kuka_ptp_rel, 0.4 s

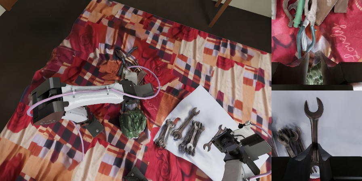R joints -12 109 77 -29 -6 -9, 425 -309 73, 49 0 -87, -2 -100 -1, 12. L joints -26 89 55 -50 -22 -75, 253 143 67, 25 30 -92, 77 -64 0, 26. Camera 155 4 756, 21 22 -95, 73 -68 0

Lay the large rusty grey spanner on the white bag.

R: PTP_REL {A1 -5.68, A2 5.56, A3 -4.00, A4 10.14, A5 -0.39, A6 -0.05}
R: GRIP(0.0)
L: PTP_REL {A1 0.15, A2 0.61, A3 -0.69, A4 1.29, A5 0.01, A6 0.13}
L: GRIP(25.6)
